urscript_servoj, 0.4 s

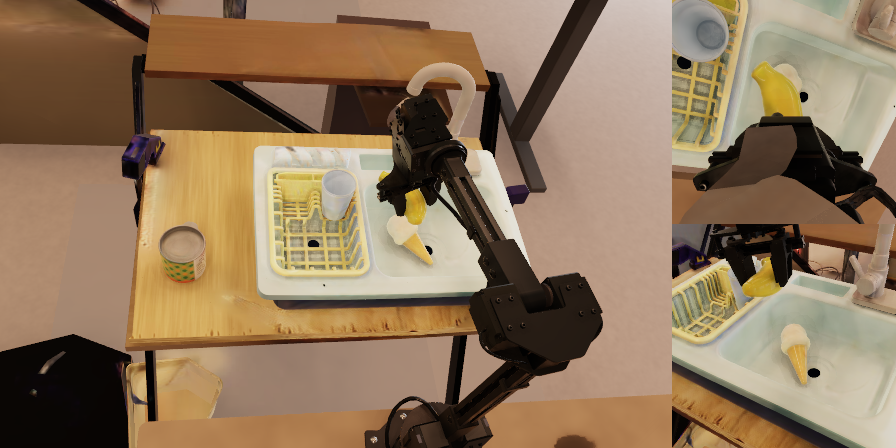R joints 13 -5 8 -12 87 -7, 281 31 139, 2 -21 -98, 34 -92 21, 31. Camera -219 237 752, 59 -13 -80, -3 -99 14
servoj([0.2349, -0.0885, 0.1378, -0.2172, 1.5224, -0.1175])
rq_move(101)

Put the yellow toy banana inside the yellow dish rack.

servoj([0.3836, -0.0962, 0.1141, -0.1156, 1.5373, -0.1141])
rq_move(255)
